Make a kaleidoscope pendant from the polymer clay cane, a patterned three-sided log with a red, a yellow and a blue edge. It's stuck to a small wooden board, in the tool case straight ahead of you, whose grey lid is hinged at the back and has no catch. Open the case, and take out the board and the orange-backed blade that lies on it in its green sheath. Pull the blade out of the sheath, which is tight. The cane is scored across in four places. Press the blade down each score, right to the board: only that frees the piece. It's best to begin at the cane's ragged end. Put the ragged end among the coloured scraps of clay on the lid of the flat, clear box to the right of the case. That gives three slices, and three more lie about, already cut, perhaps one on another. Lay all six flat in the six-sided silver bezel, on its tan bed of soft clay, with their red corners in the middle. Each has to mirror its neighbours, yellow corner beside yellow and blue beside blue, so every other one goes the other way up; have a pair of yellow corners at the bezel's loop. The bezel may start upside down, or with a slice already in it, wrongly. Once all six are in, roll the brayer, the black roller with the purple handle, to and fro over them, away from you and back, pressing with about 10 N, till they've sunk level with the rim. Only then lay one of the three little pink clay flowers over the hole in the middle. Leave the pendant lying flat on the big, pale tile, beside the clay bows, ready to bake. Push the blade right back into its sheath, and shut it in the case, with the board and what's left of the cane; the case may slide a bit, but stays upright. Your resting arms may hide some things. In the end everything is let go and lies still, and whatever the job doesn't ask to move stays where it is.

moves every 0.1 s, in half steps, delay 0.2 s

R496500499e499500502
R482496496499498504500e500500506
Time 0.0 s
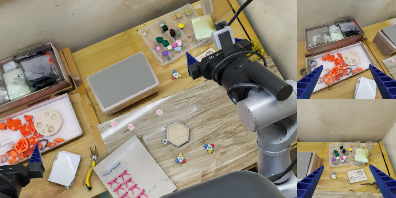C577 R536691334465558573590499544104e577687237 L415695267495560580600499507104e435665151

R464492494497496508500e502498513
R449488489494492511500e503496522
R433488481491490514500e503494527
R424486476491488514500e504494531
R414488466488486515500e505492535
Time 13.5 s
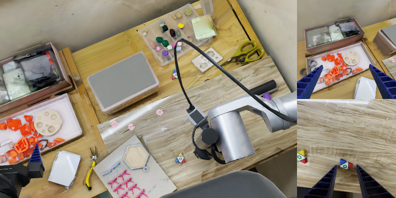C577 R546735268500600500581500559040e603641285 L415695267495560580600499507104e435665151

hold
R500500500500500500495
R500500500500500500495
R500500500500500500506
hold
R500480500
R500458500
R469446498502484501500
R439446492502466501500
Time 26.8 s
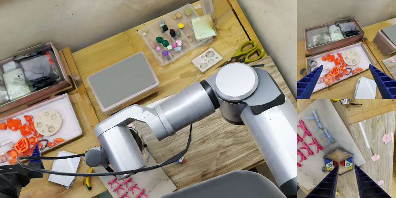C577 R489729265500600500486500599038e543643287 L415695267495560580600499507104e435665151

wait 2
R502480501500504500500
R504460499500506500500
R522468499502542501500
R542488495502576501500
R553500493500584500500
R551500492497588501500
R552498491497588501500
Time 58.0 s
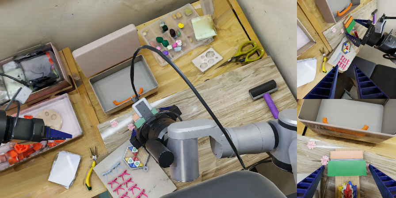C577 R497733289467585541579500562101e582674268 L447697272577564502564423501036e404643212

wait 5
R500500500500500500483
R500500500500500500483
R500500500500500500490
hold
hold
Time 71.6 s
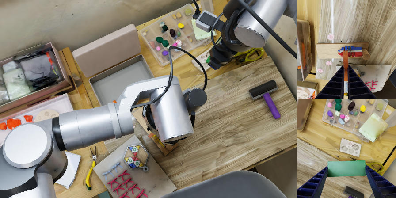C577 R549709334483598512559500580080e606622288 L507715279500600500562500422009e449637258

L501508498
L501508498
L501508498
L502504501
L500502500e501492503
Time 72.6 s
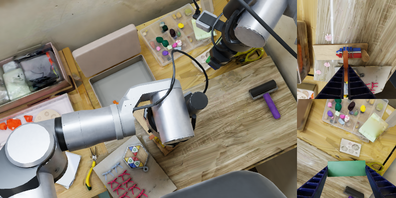C577 R549709334483598512559500580080e606622288 L507717278500600500562500422009e450637258

hold
L500508500
L500518500
L500524500
L501524498
L500522500
L500522500
L500514500
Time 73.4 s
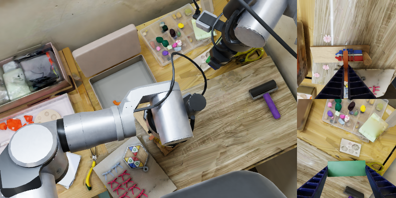C577 R549709334483598512559500580080e606622288 L507722278500600501562500422009e450639257

L501506498
L501484498
L500466500
L504456501
L504458499
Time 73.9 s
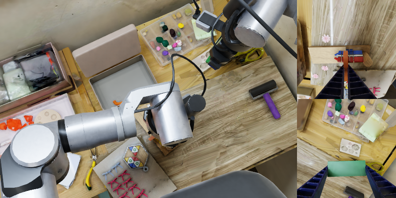C577 R549709334483598512559500580080e606622288 L507722278500600500562500422009e450639257

L506476496
L506494494
L507502492
L506502494
L504506495
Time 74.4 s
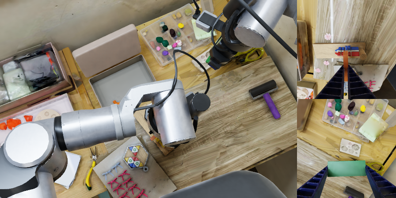C577 R549709334483598512559500580080e606622288 L508715277500600500562500422009e450636258

L501508498
L501510498
L500510500
L500506500
hold
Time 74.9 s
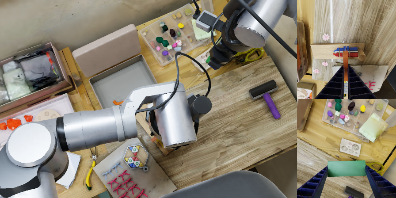C577 R549709334483598512559500580080e606622288 L508717277500600500562500422009e451636258

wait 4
L500510500
L500518500
L501524498
L501524498
L499522497
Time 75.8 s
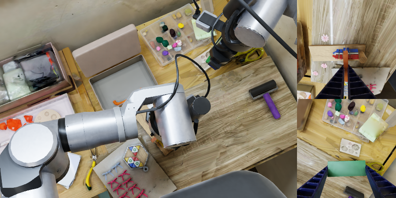C577 R549709334483598512559500580080e606622288 L509720277500600501562500422009e451638258

L498520499
L500512500
L500504500
L499484497
L499466497
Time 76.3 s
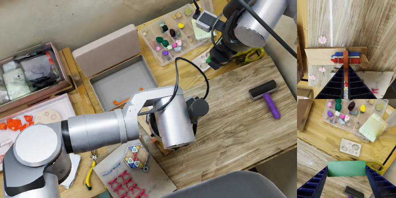C577 R549709334483598512559500580080e606622288 L509724277500600501562500422009e451640257

L502456501
L502456501
L506476496
L509494493
L508502490
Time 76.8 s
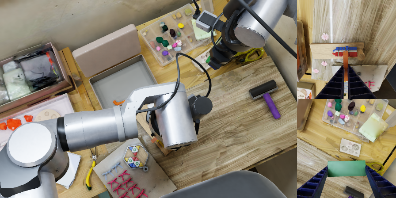C577 R549709334483598512559500580080e606622288 L509716276500600500562500422009e451636258

L503502492
L501504496
L501506498
L501508498
L498508499
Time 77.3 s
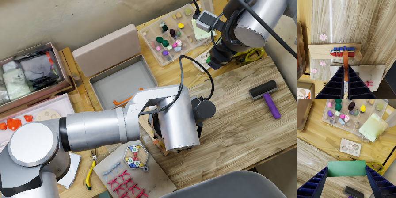C577 R549709334483598512559500580080e606622288 L510716275500600500562500422009e451636258

L498506499
hold
hold
hold
L500510500
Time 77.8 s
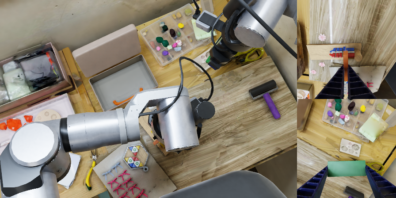C577 R549709334483598512559500580080e606622288 L510717275500600500562500422009e452637258

L500518500
L501522498
L501522498
L501522498
L501522498
L500512500
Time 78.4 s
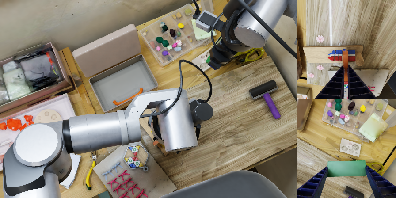C577 R549709334483598512559500580080e606622288 L510722275500600501562500422009e452639257

L500504500
L499492497
L499478497
L500466500
L501462503
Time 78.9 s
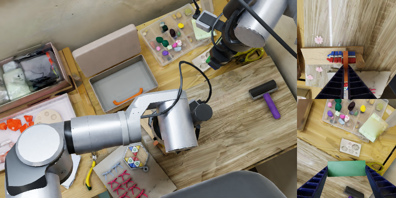C577 R549709334483598512559500580080e606622288 L510723275500600500562500422009e452640257

L502468501
L502474501
L500486500
L500494500
hold
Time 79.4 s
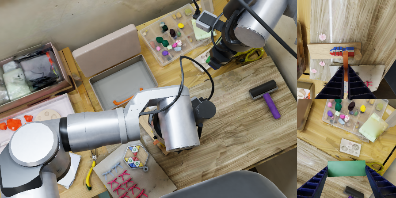C577 R549709334483598512559500580080e606622288 L510716275500600500562500422009e451636258

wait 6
L487484502
L475470504
L464466511490486475492
L457468515478470452492
R481500474504492508490 L455482520473460444492
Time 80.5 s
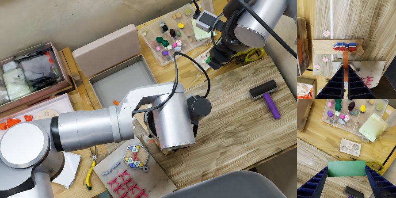C577 R549709334483598512559500580080e606622287 L507711275504600498563497423009e446635256

R463500449505484517490 L470494519471458437492
R450504425505476521490 L469500523469456436492
R442504418509472524490 L466502524469456438492
R438504411508472526490 L468502525469456438492
R440502409508472526490 L466502524469456438492
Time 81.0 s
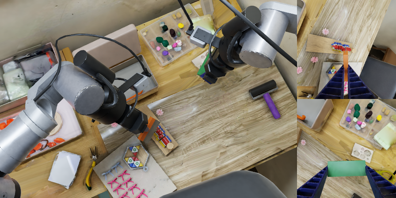C577 R540710323469594513548503588080e611622284 L498706279558580485567442454009e423644240

R439502409508472526490 L467504522470460445492
R439504409506472525490 L472504520473464450492
R438506411506472525490 L488506517478470459492
R437508414507472528490 L500512513483476469492
R440510428506472525490 L513510506491488484492
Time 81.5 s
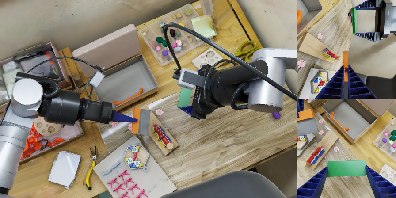C577 R522710301444582509522504597080e617625278 L491705285593536496536407492009e422658230

R447514446504476520490 L518510502
R461512467503484516490 L515504501
R476512479502490511490 L506504496
R492508493501496504490 L501504496
R501504498 L501504498
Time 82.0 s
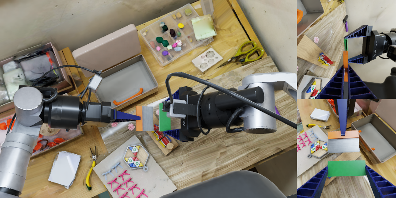C577 R508712287428569500501501600080e617632277 L494706286597526502526403500009e426663228

L501504498
L501504498
L501504498
L501504498
L501504498
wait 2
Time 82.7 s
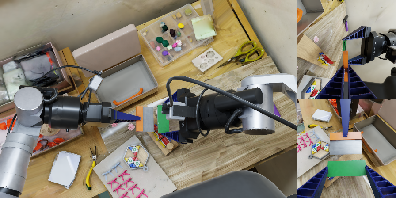C577 R508713286427568499499501600080e617634277 L494707286597526502526403500009e426663228

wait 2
L504504501
L508506501
L510506501
L509504503
L506504502
L506502502
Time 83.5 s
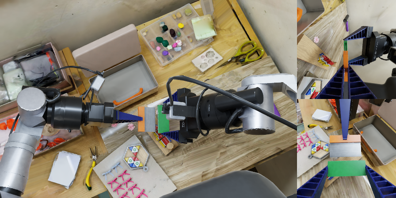C577 R508713286427569499500501600080e617633277 L495708286597526502526403501009e427664229

L508502501
L511502500
L509502499
L506500500
hold
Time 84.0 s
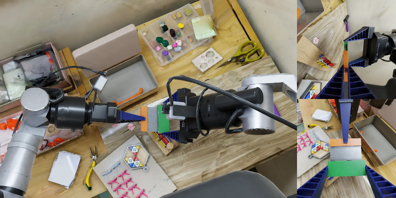C577 R508713286427569499500501600080e617633277 L497709286597526502526403500009e427664229

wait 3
L501498503
L501500503
L504500501
L504502499
L506502500
L506502500
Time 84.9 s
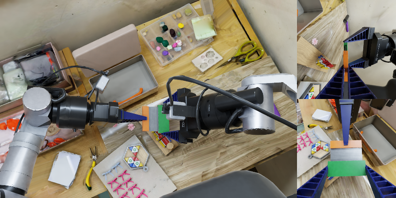C577 R508713286427569499500501600080e617633277 L498709287597526502526403500009e428664229

L506502500
hold
hold
hold
hold
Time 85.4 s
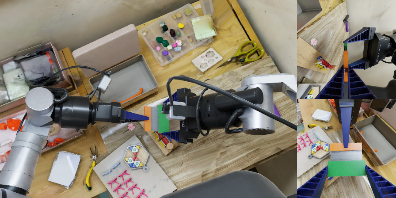C577 R508713286427569499500501600080e617633277 L500709287597526502526403500009e428665229

L508502501
L515504501
L515504499
L509502499
L509502499
L511502500
L511502498
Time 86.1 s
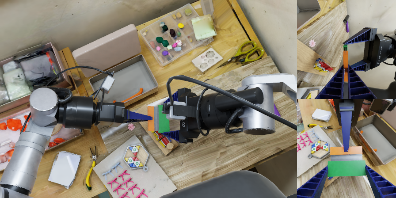C577 R508713286427569499500501600080e617633277 L502710287597526502526403500009e429665229

L511502498
L511502500
L506500500
hold
hold
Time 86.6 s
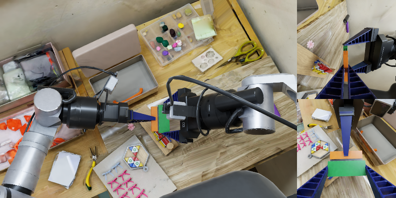C577 R508713286427569499500501600080e617633277 L504710287597526502526403500009e430666229

hold
hold
L503500499500500500522
L503500499500500500522
L500500500500500500516
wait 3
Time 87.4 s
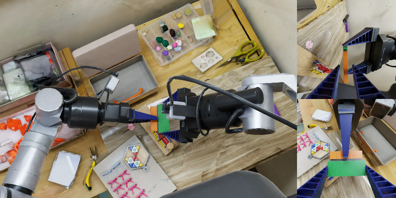C577 R508713286427568499500501600080e617634277 L505710287597526502526403500030e430666229

hold
L475494500
L454488499
R492506504498518495490 L421484496501496509500
R487512508495536490490 L400480489503494516500
R477514507494552487490 L394484476507492530500
R475518512493564485490 L400492465506490542500
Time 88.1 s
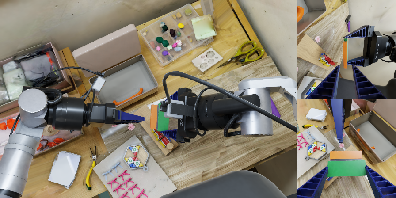C577 R507714287430571505510502599080e615638277 L493708285595530503530405501030e423662225

R468518506493564485490 L402492464508490545500
R471522509491566484490 L402492464509492548500
R471532509493562485490 L400496472508490549500e452432432
R477544511493556483490 L398498477509488552500e464434439
R486554504495532490490 L398502484509488554500
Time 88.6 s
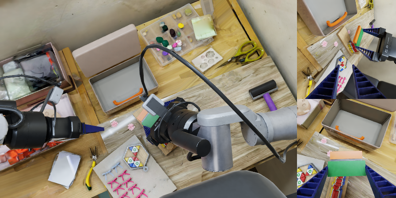C577 R501720290455582535565503576080e596663274 L464707278574565515566425502030e404645208

R492558504499510496490 L396504487508488556500
R504548501 L398506490508488556500
R503530499 L398506490508488556500
R502514501 L410506492508490551500
R503506499 L420506491507492547500
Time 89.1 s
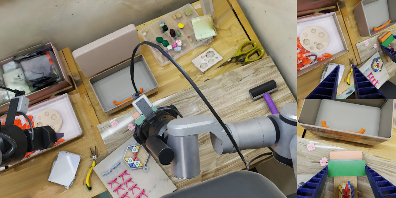C577 R498732291468585541579500562080e582672271 L434709275529591529594468509030e398628197

L443504493505494534500
L460502493502496524500
L479502495500498513500
Le501508496
hold
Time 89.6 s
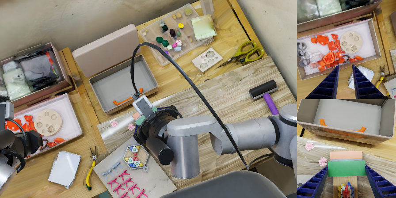C577 R498733291468585541579500562080e582672270 L417710274495594534599500516030e397623195

hold
hold
hold
R500502500500500500514
hold
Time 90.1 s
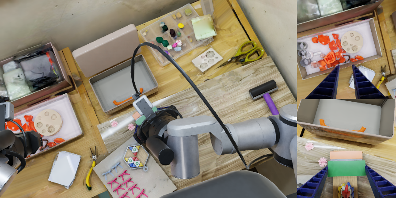C577 R498733291468585541579500561080e583672270 L417710273494594534599500516030e397624194

hold
R499498502500500500491
R499498502500500500490
R500500500500500500494
hold
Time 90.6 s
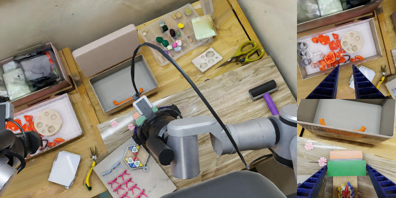C577 R498733291468585541579500562086e583672270 L417710273494594534599500516030e397624194

hold
hold
R499498502500500500516
R499498502500500500516
R500500500500500500509
hold
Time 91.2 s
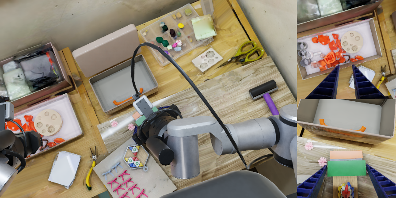C577 R498733291468585541579500561093e582672270 L417710273494594534599500516030e397624194

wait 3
R500476500
R501452498
R510450482477500481474
R524464466452498462474
R514472479455500465468
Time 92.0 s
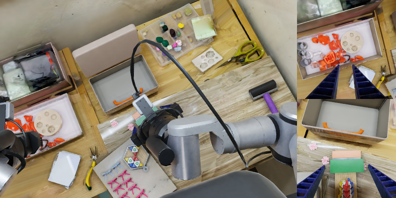C577 R500728289471588537579500561093e580670272 L417710273494594534599500516030e397624194

R516492484462502468480e442450545
R513500486472500476482e462450542
R513498500482500483490
R509500499491500490495
hold
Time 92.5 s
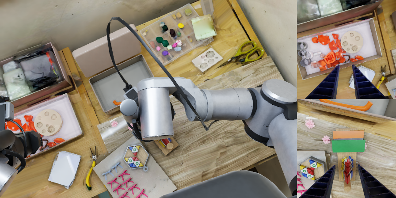C577 R504725282498600502578500562050e566661282 L417710273494594534599500516030e397624194

hold
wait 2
R500512500
R500522500
R501524498
R501520498499502502500e507476517
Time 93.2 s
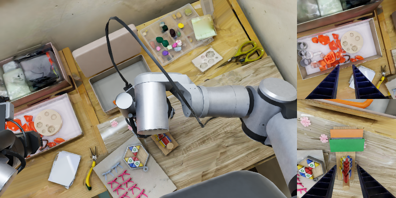C577 R505726282501600500578499562047e564660283 L417710273494594534599500516030e397624194

R501512498e506468525
R506508508
R499512502
R501514503
R501514498e498482512
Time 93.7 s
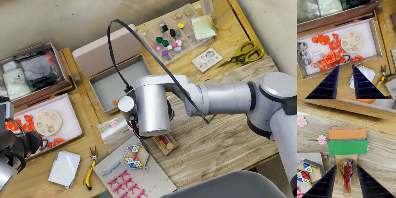C577 R504730282500600500579500562047e565657285 L417710273494594534599500516030e397624194

R501512498e497478514
R504504508
R503500503
hold
hold
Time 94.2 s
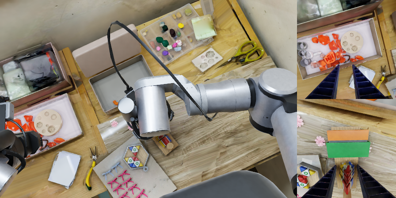C577 R504732281500600500579500562047e565655287 L417710273494594534599500516030e397624194

hold
hold
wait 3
R500500500500500500480
R500500500500500500480
R500500500500500500489
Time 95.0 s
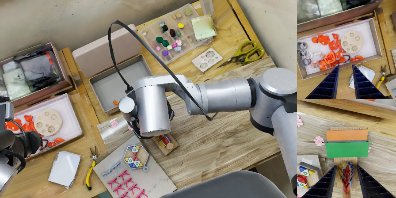C577 R505732282500600500579500562043e565655287 L417710273494594534599500516030e397624194

R500500500500500500495
R500500500500500500495
R500500500500500500495
R500500500500500500505
hold
R499484504
R498468506
R515450531504500501500
R534438550506502502500e540446531
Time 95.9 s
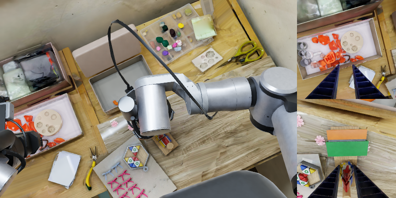C577 R505730282500600500579500562032e566654287 L417710273494594534599500516030e397624194

R540460580511506506500e557446526
R536488597516506510500
R544502600516506510500
R542502599516508510500
R543502602516510510500
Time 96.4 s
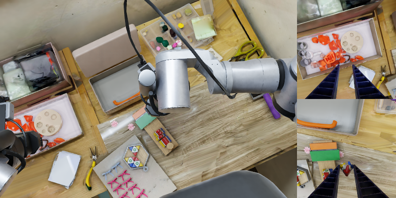C577 R513721300495599508581499559032e577644292 L417710273494594534599500516030e397624194

R544502600516508510500
R546502600516508510500
R543502602516508510500
R545502602516510510500
R545504602516510510500
